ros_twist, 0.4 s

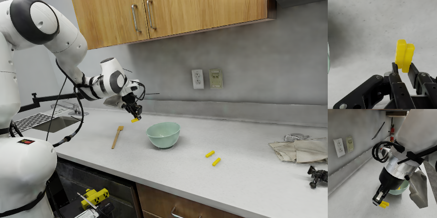R 520 389 116, 32 15 -94, -26 96 7, 21. Camera 107 -544 473, 51 80 -31, 81 -57 -15

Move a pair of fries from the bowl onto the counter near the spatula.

twist: {linear: {x: -0.002, y: 0.044, z: -0.131}, angular: {x: -0.03, y: 0.00, z: 0.01}}
gripper: {position: 0.000}
